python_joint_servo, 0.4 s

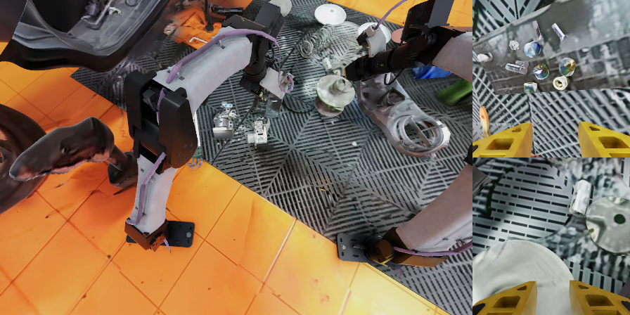R joints -1 125 102 -33 -18 -25, 549 -269 106, 53 30 -79, 49 -87 -1, 23. L joints -30 137 126 -55 0 89, 487 32 101, 36 -20 -91, -80 44 -41, 33. Camera 75 68 565, 30 5 -95, 7 -100 -3
right.servo_j([-0.022, 2.189, 1.780, -0.582, -0.321, -0.434])
right.gripper.move(0.023)
left.servo_j([-0.522, 2.382, 2.191, -0.959, -0.008, 1.555])
left.gripper.move(0.033)

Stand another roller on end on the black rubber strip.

right.servo_j([-0.028, 2.169, 1.761, -0.561, -0.338, -0.440])
left.servo_j([-0.533, 2.475, 2.233, -0.975, 0.007, 1.576])
